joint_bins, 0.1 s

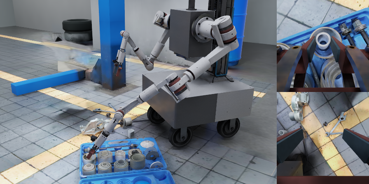R joints 113 -72 -80 -118 21 126 2, 396 -402 360, 28 1 -96, -1 -100 -1, 78. L joints 27 80 26 -38 -97 17 0, 727 215 87, 47 -30 -83, -53 -85 0, 30. Camera 935 1620 980, -32 -88 -34, -94 34 0

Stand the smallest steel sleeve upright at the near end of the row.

128 128 128 128 128 128 128 255 125 125 131 121 134 127 119 70
